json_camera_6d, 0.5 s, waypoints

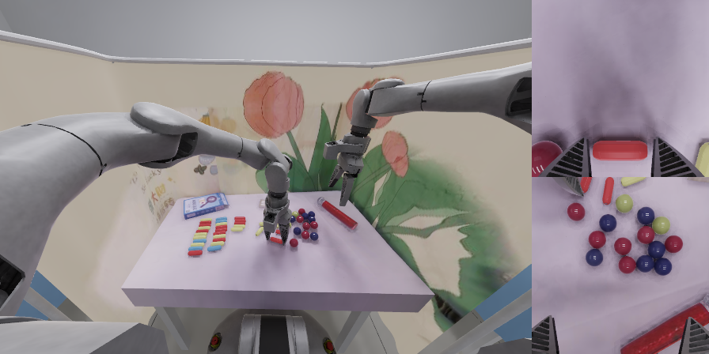R 283 67 658, -9 87 48, 3 -48 88, 119. L 43 259 684, 1 85 53, -94 -18 31, 60. Base. Camera 579, 1 -88 -48
{"right": {"position": [0.283, 0.067, 0.658], "rotation": [-0.995, -0.095, -0.017, 0.031, -0.482, 0.876], "gripper": 0.119}, "left": {"position": [0.043, 0.259, 0.684], "rotation": [-0.354, 0.501, -0.790, -0.935, -0.179, 0.305], "gripper": 0.060}, "base": [0.000, 0.000, 0.000]}

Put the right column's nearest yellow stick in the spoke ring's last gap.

{"right": {"position": [0.283, 0.067, 0.658], "rotation": [-0.995, -0.095, -0.017, 0.031, -0.483, 0.875], "gripper": 0.119}, "left": {"position": [0.020, 0.220, 0.670], "rotation": [-0.312, 0.505, -0.805, -0.950, -0.159, 0.268], "gripper": 0.060}, "base": [0.000, 0.000, 0.000]}
